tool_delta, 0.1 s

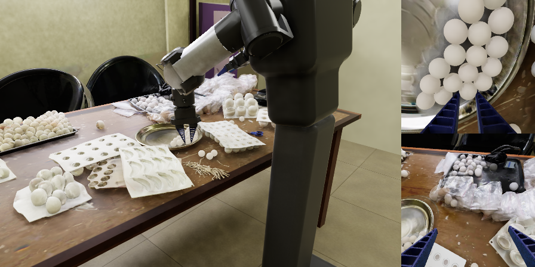R 114 288 1436, -68 54 49, 59 0 81, 103. L -53 520 1179, 7 100 1, 99 -7 11, 24. Camera 543, 0 38 92, 100 0 0

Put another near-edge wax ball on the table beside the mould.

L500500500500500500488
